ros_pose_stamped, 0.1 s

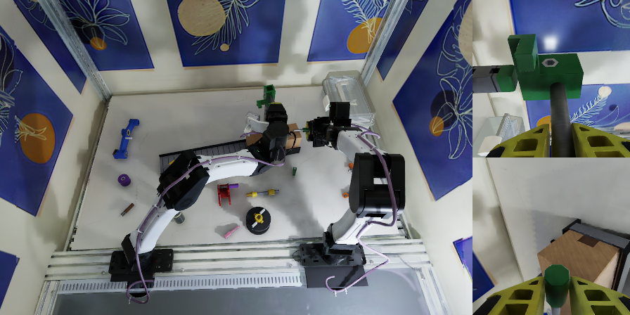R 422 -282 124, 65 28 -70, -73 -1 -68, 16. L 437 -151 242, 100 -8 0, 0 0 100, 13. Camera -196 -23 941, 53 1 -85, -3 -100 -3
right_pose: {position: {x: 0.4218, y: -0.2820, z: 0.1240}, orientation: {x: -0.690, y: 0.612, z: -0.164, w: 0.349}}
right_gripper: {position: 0.0155}
left_pose: {position: {x: 0.4367, y: -0.1512, z: 0.2422}, orientation: {x: 0.520, y: 0.477, z: 0.480, w: 0.522}}
left_gripper: {position: 0.0132}

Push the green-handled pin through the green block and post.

right_pose: {position: {x: 0.4723, y: -0.2580, z: 0.1529}, orientation: {x: -0.698, y: 0.546, z: -0.206, w: 0.415}}
right_gripper: {position: 0.0000}
left_gripper: {position: 0.0000}
